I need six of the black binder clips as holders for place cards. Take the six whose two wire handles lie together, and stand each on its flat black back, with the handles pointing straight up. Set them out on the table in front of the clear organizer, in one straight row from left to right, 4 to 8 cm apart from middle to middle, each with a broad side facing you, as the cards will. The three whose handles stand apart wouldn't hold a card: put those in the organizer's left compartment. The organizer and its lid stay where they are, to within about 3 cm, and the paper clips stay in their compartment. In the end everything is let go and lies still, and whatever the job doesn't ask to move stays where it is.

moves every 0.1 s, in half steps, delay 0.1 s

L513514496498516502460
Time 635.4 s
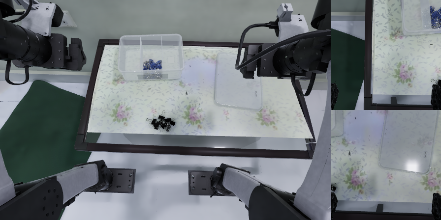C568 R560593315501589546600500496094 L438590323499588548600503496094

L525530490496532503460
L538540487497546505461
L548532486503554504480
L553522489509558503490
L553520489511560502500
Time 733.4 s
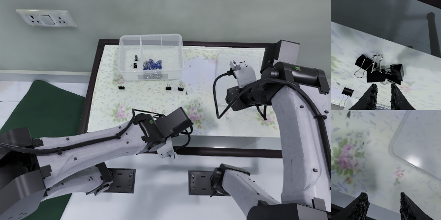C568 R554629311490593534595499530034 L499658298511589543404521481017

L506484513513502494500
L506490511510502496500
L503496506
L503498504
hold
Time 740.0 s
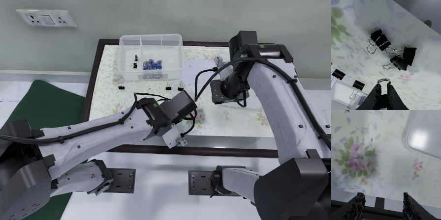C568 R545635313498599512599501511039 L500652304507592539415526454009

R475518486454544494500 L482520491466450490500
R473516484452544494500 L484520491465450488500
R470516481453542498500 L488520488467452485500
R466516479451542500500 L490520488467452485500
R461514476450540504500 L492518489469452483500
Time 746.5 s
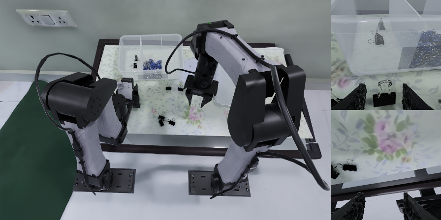C568 R527642312494594467595495470040 L466659346510530595599497490038

R417534492497510505500
R415538490497510505500 L495476497496504501500
R414542486497510505500 L492456489492506501500
R418540486497510505500 L491438485490508500500
R420546485497510505500 L488456476482514501500
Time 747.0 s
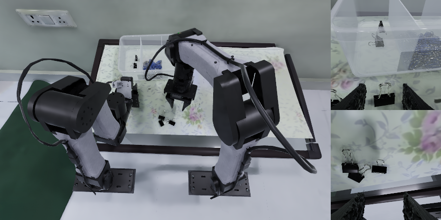C568 R509649311495594467596495471040 L465653345510530595599497490039

R423552487495510505500 L485500458465518506500
R429552488495510505500 L485532450457522507500
R452536490495510505500 L485528436451528510500
R472516493497508505500 L482514428447532511500
R489504494497508505500 L481492422447534511500
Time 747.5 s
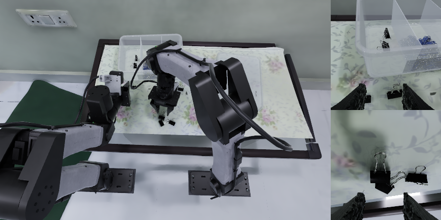C568 R497657310494594467595495470040 L459646339514542590599497486039

R493502493497506505500 L485478423449536511500
R494502491497506505500 L498502429455534508500
R494500491494504503500 L504512426454532506500
R496500490494504503500 L504510430458532505500
R500500490 L500484441468528503500
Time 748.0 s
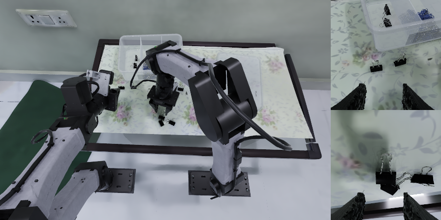C568 R496657310492594467595497468040 L453642330521563575597498475039

R503502491 L500472455480524503500
R503502493 L505474459482524503500
R501500496 L506478462482522501500
L505476471486520500500
L506476475488520500500
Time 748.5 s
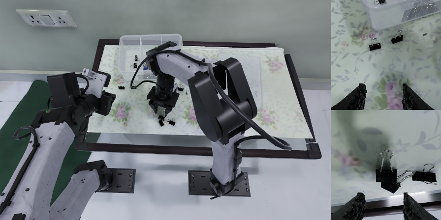C568 R495657309491594466594497467040 L451639323523574563595498468039

L506480475488518500500
L504480475488518500500
L507482481489516498500
L508486485482520503500
L509488484475524506500
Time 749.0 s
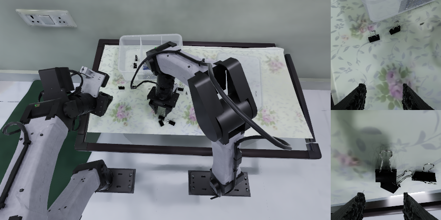C568 R495657309491594466594497467040 L450637320524579556593498462039

L508486488479522506500
L506490487486516502500
L507494483492512501500
L508494485496508499500
L507492491498508498500
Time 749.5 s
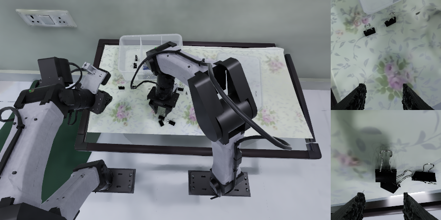C568 R495657309491594466594497467040 L450637319526584547590497456039

L507490493498506498500
L505490495
L504490499
L506496499
L504498499
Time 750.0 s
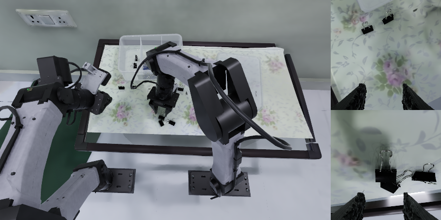C568 R495657309491594466594497467040 L450636318526585545589497455039

L504498501
L504498501
L502498502
hold
hold
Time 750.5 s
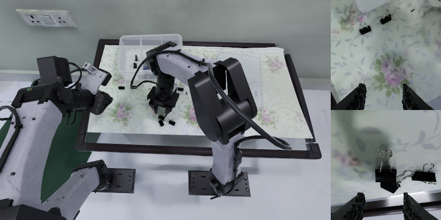C568 R495657309491594466594497467040 L450636318528585545589496454039

hold
hold
R506512509506500499483
R509522517512500498483
R510528523516498497491
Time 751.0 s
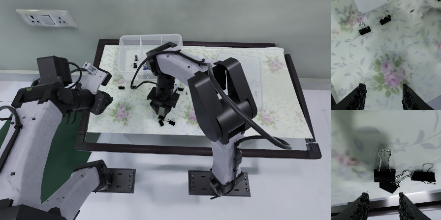C568 R496658309491593465594496467032 L451636318528585545588496454039

R506526534520498499500
R502516538520498501500
R500510535518498501500
R499506531516500499500
R501504528514500500500
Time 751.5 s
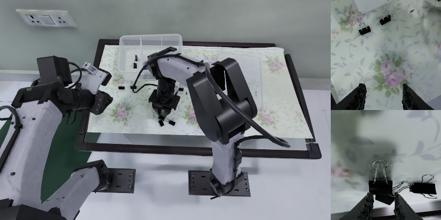C568 R497661309492594467594496467023 L451636318528585545588496454039

R502502526512500500500
R502502524512500500500
R501500520510500500500
R501506516508500501500
R500510510
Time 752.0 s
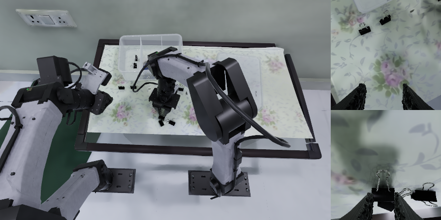C568 R497662311493595470594497467023 L451636318528585545588496454039

R499514506
R498516502
R498518502
R500516500
R498512500
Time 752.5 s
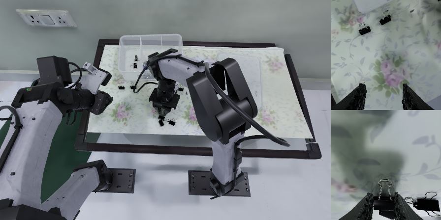C568 R497664312492596473594499467023 L451636318528585545588496454039

R500512498
R500510498
R501510496
R501510496
R501510496
R501510496
R501510496
R501508496
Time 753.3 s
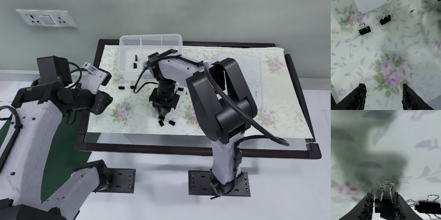C568 R496665312492596474594499467023 L451636318528585545588495454039

R502506498
hold
hold
hold
hold
R500498500500500500485
